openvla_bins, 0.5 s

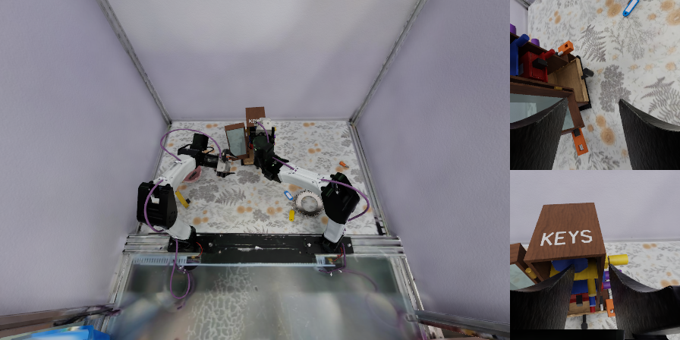R 34 -171 886, 5 -86 51, 100 3 -5, 49. L -94 -22 938, 92 16 37, -17 98 0, 69. Camera 957, -2 -51 -86

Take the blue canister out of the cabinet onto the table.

113 141 125 128 120 113 174 128 128 128 128 128 128 199
